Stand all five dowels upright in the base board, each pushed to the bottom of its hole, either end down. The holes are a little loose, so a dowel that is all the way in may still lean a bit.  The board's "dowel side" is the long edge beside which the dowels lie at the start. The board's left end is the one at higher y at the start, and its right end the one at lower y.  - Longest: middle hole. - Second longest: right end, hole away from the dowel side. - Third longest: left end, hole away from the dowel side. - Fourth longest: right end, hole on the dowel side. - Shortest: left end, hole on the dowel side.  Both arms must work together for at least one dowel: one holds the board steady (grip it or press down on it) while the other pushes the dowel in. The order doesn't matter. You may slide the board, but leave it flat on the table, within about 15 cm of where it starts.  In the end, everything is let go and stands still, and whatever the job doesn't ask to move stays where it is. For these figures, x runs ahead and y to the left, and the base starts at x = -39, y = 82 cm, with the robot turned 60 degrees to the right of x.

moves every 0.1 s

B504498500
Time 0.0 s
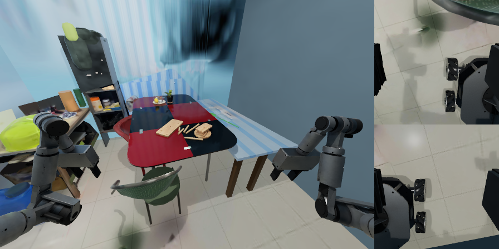C530 R610623349498600509600502502072e618609308 L388621349499599511600500502072e382609310 E500530

B509496502
B513494503
B516492503
B517492503
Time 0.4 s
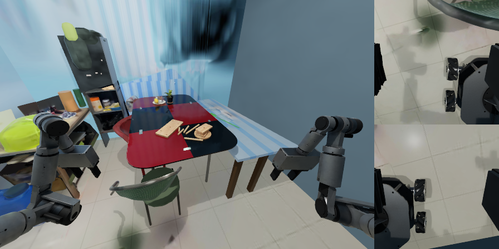C529 R610624346498600509600502502072e618610304 L388622345499599511600500502072e383609306 E500530

B517492503
B517492504
B517492504
B517491504
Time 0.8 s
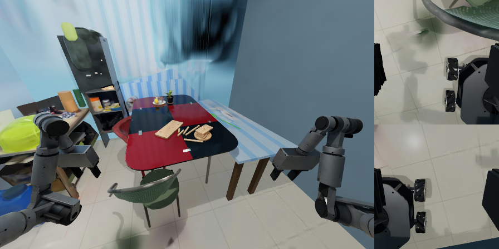C530 R609628347498600509600502501072e617613305 L387626348499599511600500501072e381613308 E500530

B517491504
B517491504
B517492504
B517492504
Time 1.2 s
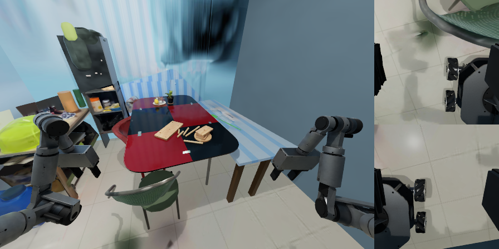C529 R608626347498600509600502501072e616612306 L386624349499599511600500501072e380612310 E500530

B517492504
B517492504
B517492504
B517492504
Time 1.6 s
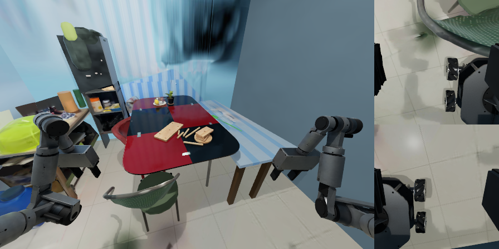C530 R610626348498600509600502502072e618612307 L388624349499599511600500502072e383612310 E500530

B517491504
B517491504
B517491504
B517492503
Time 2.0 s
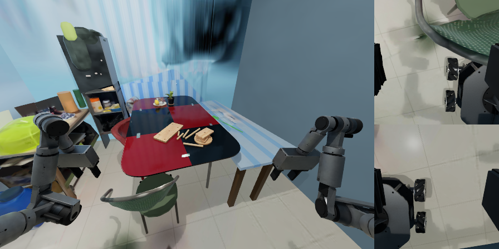C530 R612626350498600509600502502072e620612308 L390624350499599511600500502072e384611311 E500530

B516492503
B516492504
B516492504
B517492504
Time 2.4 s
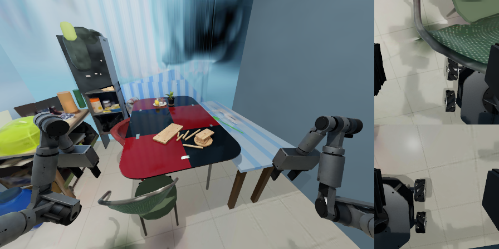C530 R614625343498600509600502502072e622611301 L392623342499599511600500502072e386611303 E500530

B517492504
B517491504
B517491504
B517491504
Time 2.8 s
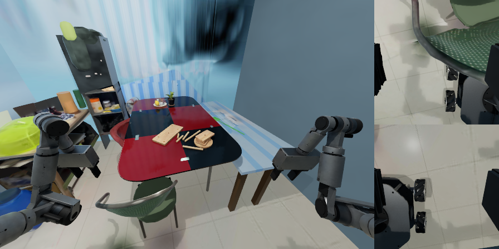C530 R611626346498600509600502502072e619612305 L389624347499599511600500502072e383612307 E500530

B517492504
B517492504
B517492504
B517492504
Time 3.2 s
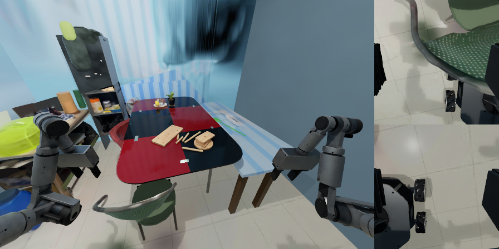C530 R612626347498600509600502501072e619611306 L390624349499599511600500501072e384611310 E500530

B517492504
B517492504
B517491504
B517491504
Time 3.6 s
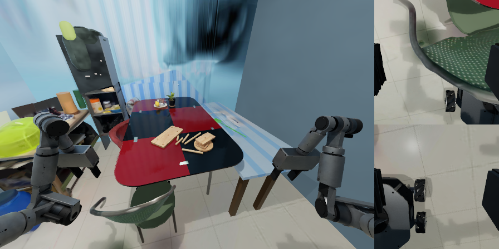C530 R610626347498600509600502503072e618611306 L388624346499599511600500503072e382611307 E500530

B517491504
B517492504
B516492503
B516492504
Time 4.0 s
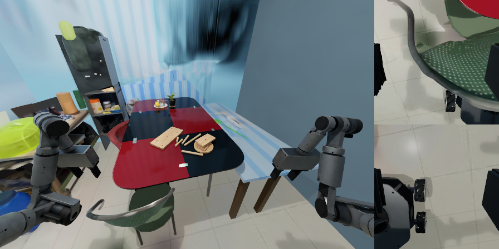C531 R609629343498600509600502500072e617615302 L387627346499599511600500500072e381614307 E500530

B516492504
B517492504
B517492504
B517491504
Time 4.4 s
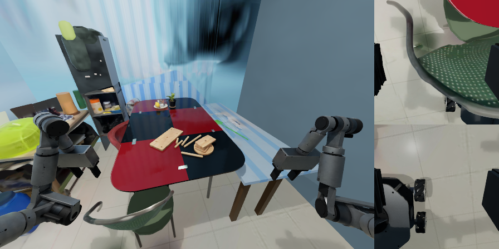C530 R611624346498600509600502502072e619610305 L389622347499599511600500501072e384610308 E500530

B517491504
B517491504
B517492504
B517492503
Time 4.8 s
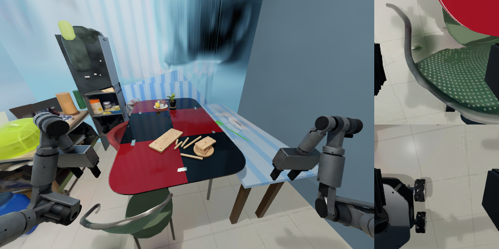C530 R611627346498600509600502501072e619613305 L389625347499599511600500501072e383612308 E500530

B517492503
B517492504
B517491504
B517491504
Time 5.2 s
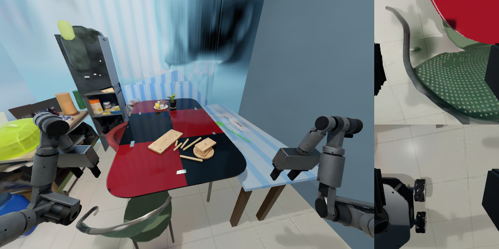C530 R607629349498600509600502502072e615615308 L385627350499599511600500502072e380615310 E500530

B517491504
B516492504
B516492504
B516492504
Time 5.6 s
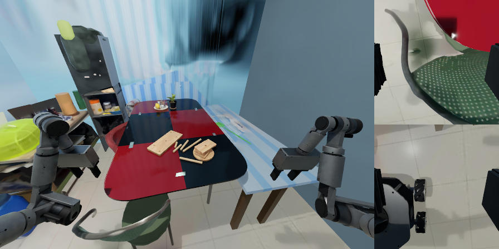C530 R610626346498600509600502502072e618612305 L388624345499599511600500502072e382611306 E500530

B517492504
B517492504
B517491504
B517491504
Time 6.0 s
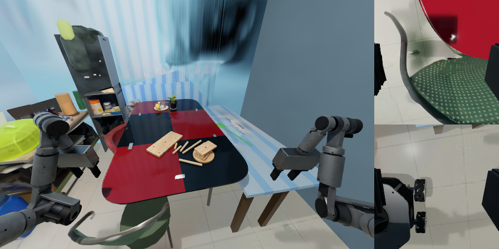C530 R611627348498600509600502501072e619613307 L389625350499599511600500501072e383612311 E500530

B517491504
B517492503
B517492504
B517492504
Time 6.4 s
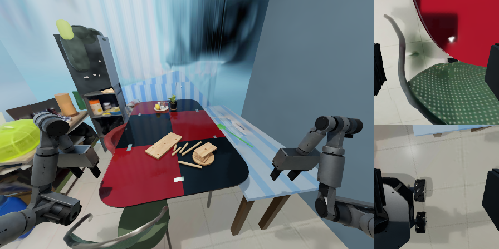C530 R608630348498600509600502501072e616616307 L386628350499599511600500501072e380616311 E500530

B517492504
B517492504
B516492504
B516491504
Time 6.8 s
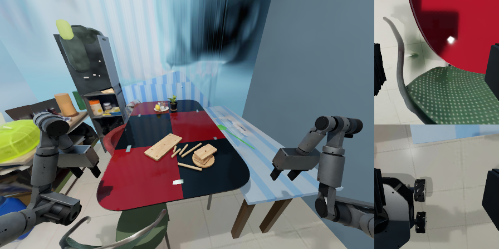C530 R611625346498600509600502502072e619611305 L389623346499599511600500502072e383611307 E500530

B516491504
B517491504
B517492503
B517492503
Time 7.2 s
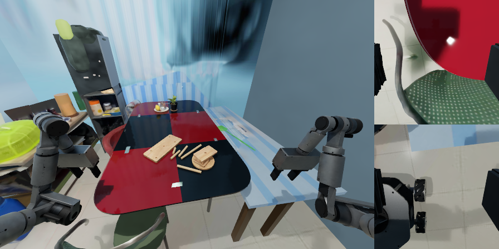C530 R609626349498600509600502501072e617612307 L387624350499599511600500501072e381612311 E500530

B517492504
B517492504
B517491504
B517491504
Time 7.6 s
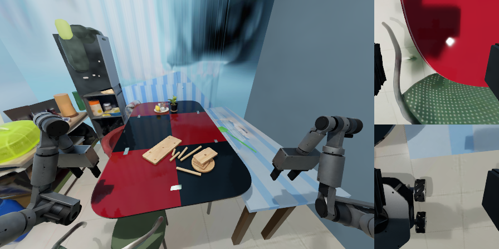C530 R610625347498600509600502502072e618611305 L388623346499599511600500502072e382610306 E500530

B517491504
B517492504
B517492504
B516492504
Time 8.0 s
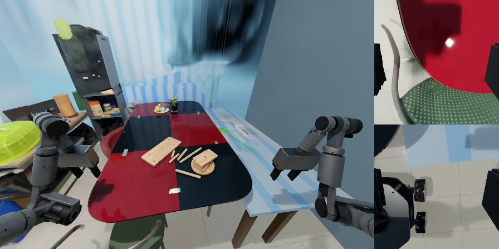C530 R608626346498600509600502501072e616612305 L386624348499599511600500501072e380612308 E500530

B516492504
B516492504
B517492503
B517491503
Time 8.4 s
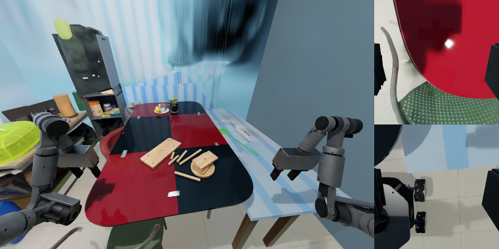C530 R611625344498600509600502501072e618611303 L389623347499599511600500501072e383610307 E500530

B517491504
B517491504
B517492504
B517492504
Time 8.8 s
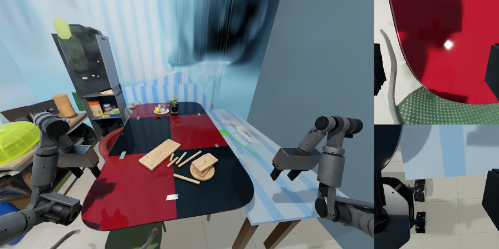C530 R613627344498600509600502502072e621613303 L391625344499599511600500502072e385612305 E500530

B517492504
B517491504
B517491504
B517491504
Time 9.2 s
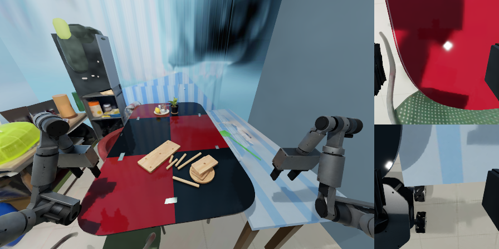C530 R610626343498600509600502502072e618611302 L388624342499599511600500502072e383611303 E500530

B517492504
B516492504
B516492504
B516492504
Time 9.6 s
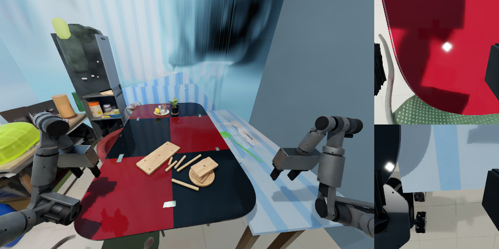C530 R612626347498600509600502502072e620612305 L390624347499599511600500502072e384612308 E500530

B517492503
B517492504
B517491504
B517491504
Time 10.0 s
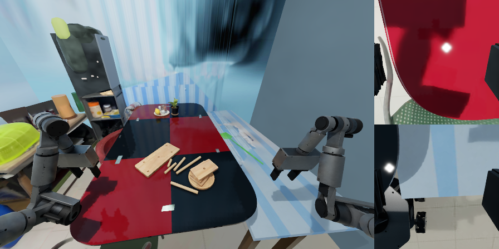C530 R612628348498600509600502503072e621613307 L390626346499599511600500503072e385613306 E500530

B517491504
B517492504
B517492504
B516492504
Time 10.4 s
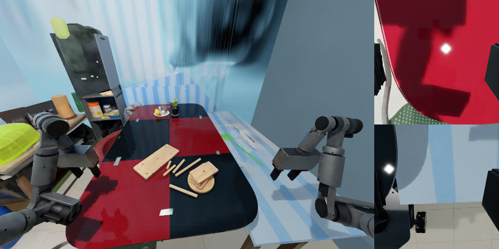C530 R610622344498600509600502502072e618608303 L388620345499599511600500501072e382608305 E500530

B516491504
B516491504
B517491504
B517492504
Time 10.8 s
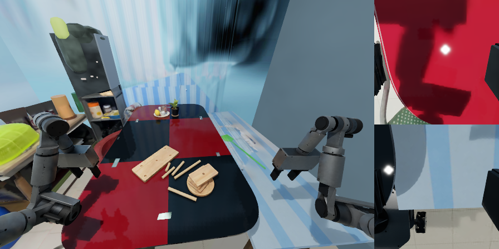C530 R611625344498600509600502502072e619610303 L389623343499599511600500502072e384610304 E500530

B517492504
B517492503
B517492504
B517492504
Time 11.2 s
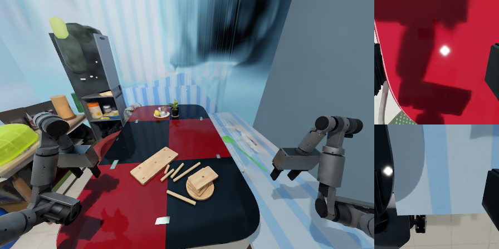C530 R610627346498600509600502501072e618613305 L388625347499599511600500501072e382612308 E500530

B517491504
B512493503
B507495502
hold
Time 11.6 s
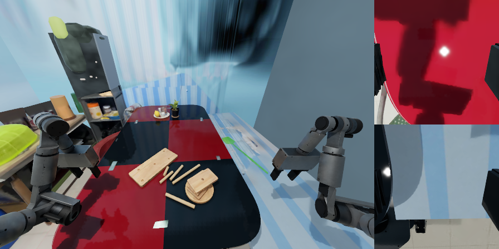C530 R613625347498600509600502501072e621611306 L391623349499599511600500501072e385611310 E500530

hold
hold
hold
L510501500500500500460
L519502500500500500460
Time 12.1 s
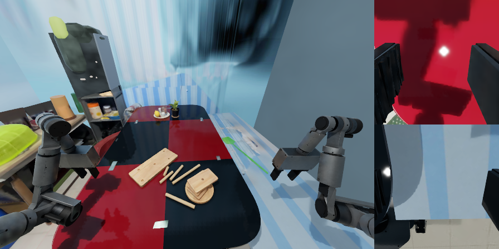C530 R613625347498600509600502501072e621611306 L394624349499599511600501501041e387611310 E500530

L537507504500500500477
L553513508500500500488
L559517508501508498500
L560518508503516496500
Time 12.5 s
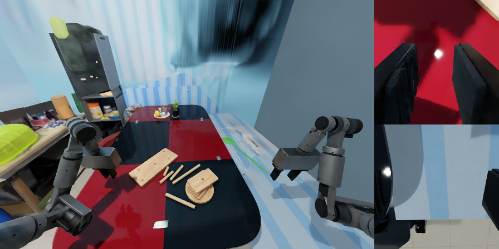C530 R613625347498600509600502501072e621611306 L416629353503599513600498493024e398613309 E500530

L557518505505525493500e501508488
L553517502506532491500e490508487
L549516499506534491500
L549516497506534490500
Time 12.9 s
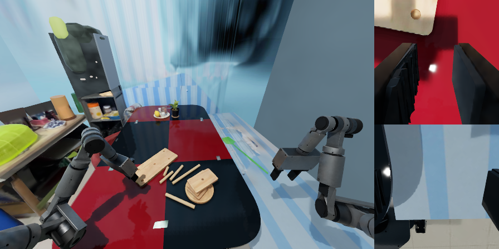C530 R613625347498600509600502501072e621611306 L440636355525596516584488447024e397617303 E500530

L550516495506533490500
L550516493506533491500
L549515490506534491500
L549514488506534490500e495498502
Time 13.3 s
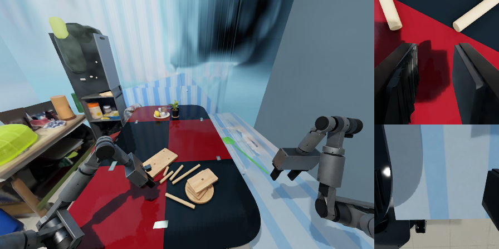C530 R613625347498600509600502501072e621611306 L464642351546589507542485410024e397618301 E500530

L549514487506534490500e497496506
L547514486506534490500
L545513483506535490500
L544512482507536490500
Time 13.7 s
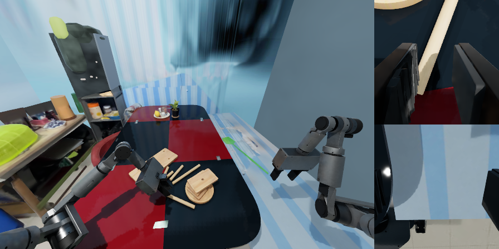C529 R613625347498600509600502501072e621611306 L484649344558580486486492401024e399616304 E500530

L541513483506529491500
L537514484504522493500e516490513
L525513488502512497500e508493509
L513511493
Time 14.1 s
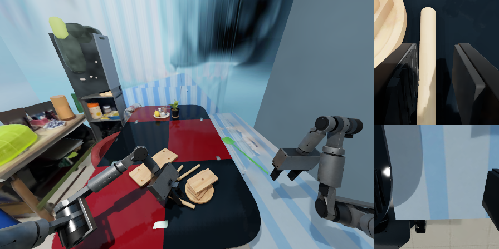C529 R613625347498600509600502501072e621611306 L498654338559576474460500408024e405613308 E500530

L506505497
L502501499
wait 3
L503499499
L507499499
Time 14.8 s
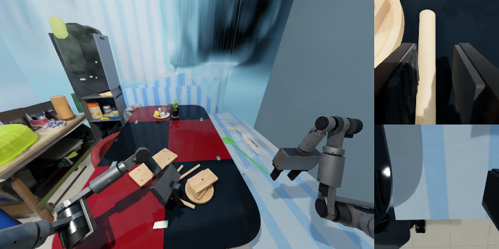C529 R613625347498600509600502501072e621611306 L500655337559576474460500408024e407613308 E500530

L513503498
L517506497e504495505
L512509497e499495505
L505512499
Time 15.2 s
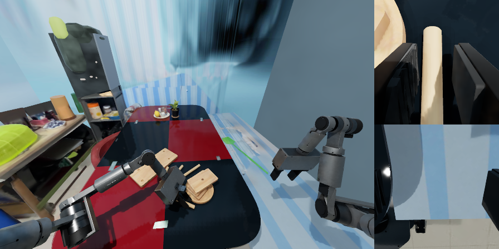C529 R613625347498600509600502501072e621611306 L505658336559576474460500408024e408612309 E500530

L503509499
L501506499
L500503500500499500476e494497503
L500500500500499500476e494497504
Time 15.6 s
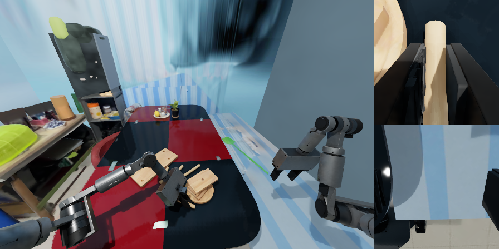C529 R613625347498600509600502501072e621611306 L506660336559576475461500408013e408612310 E500530

L499500500500500500487
L500500500500500500487
L500500500500500500487
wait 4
L496493504
L492486508
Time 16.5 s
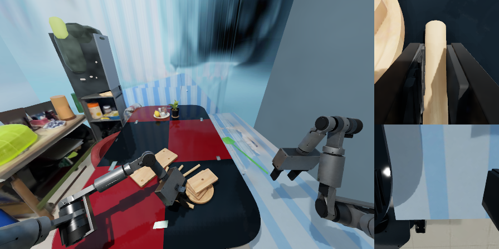C529 R613625347498600509600502501072e621611306 L504659337559577474460499408014e406611311 E500530

L478484524503501499490
L466483538506502498490
L466486544519507496490
L469490545531511493490
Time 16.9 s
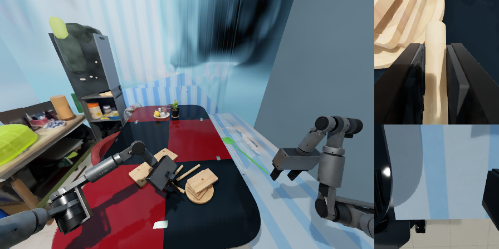C529 R613625347498600509600502501072e621611306 L492652353562577486453522414014e397607315 E500530

L471492543534513496490
L472495543535513501490
L474494544534513505490
L475494545533514508490
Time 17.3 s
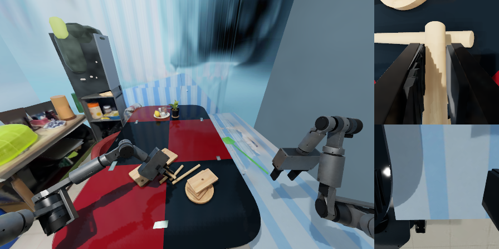C529 R613625347498600509600502501072e621611306 L481649373560578515437558449014e386606314 E500530

L478494547531514512490
L479493549530513515490
L481493549528514519490
L483494549526514522490
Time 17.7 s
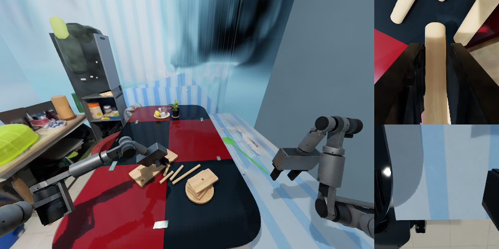C529 R613625347498600509600502501072e621611306 L472647394546580539415553492014e385600319 E500530

L486494549524516526490
L487495547521516529490
L491495548517514529490
L493498548513513528490
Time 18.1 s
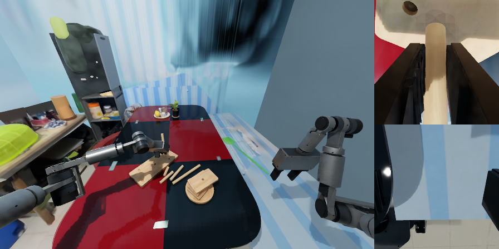C529 R613625347498600509600502501072e621611306 L466646415522581554404510524014e394590328 E500530

L500501535507508516490
L502504523502502504490
L502506514
L502507507
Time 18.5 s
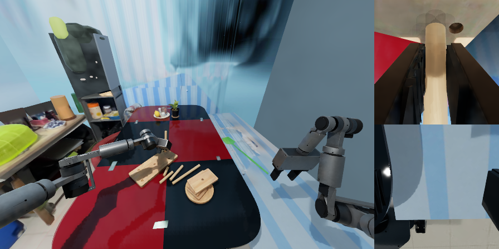C529 R613625347498600509600502501072e621611306 L466648425517580557404500529014e403586331 E500530

L501504503
hold
hold
hold
L495501503
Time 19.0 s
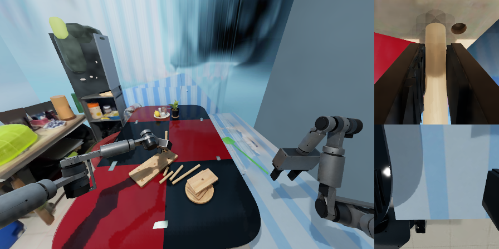C529 R613625347498600509600502501072e621611306 L466649426518580557404500529014e403586331 E500530

L491502506
L489503507
L489504508
L494505507
